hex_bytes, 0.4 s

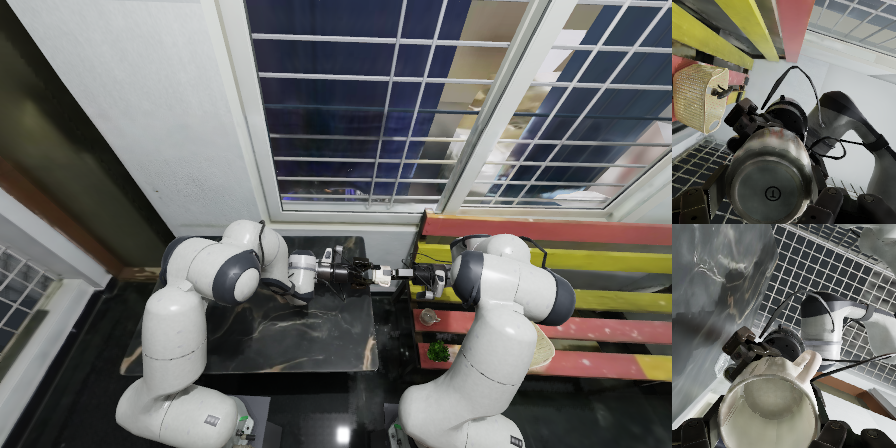R 202 903 506, -100 0 3, -1 -92 -38, 70. L 184 904 503, 100 1 -4, 2 -95 31, 70. Camera 1081, 2 77 64, 100 -3 0

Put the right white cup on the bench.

8008027FF800801808A978047FB7FD80A814802006
